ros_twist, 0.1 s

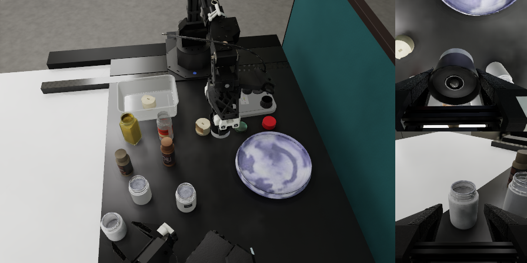R -237 -211 79, -68 73 -12, 73 68 0, 58. L 21 22 165, -1 -11 -99, 6 -99 11, 53. Camera -98 -466 815, 7 59 -81, 99 -12 0

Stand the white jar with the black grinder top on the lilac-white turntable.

right_twist: {linear: {x: -0.018, y: 0.016, z: -0.016}, angular: {x: 0.01, y: 0.02, z: 0.06}}
right_gripper: {position: 0.059}
left_twist: {linear: {x: -0.010, y: 0.011, z: -0.026}, angular: {x: 0.27, y: 0.00, z: 0.07}}
left_gripper: {position: 0.012}
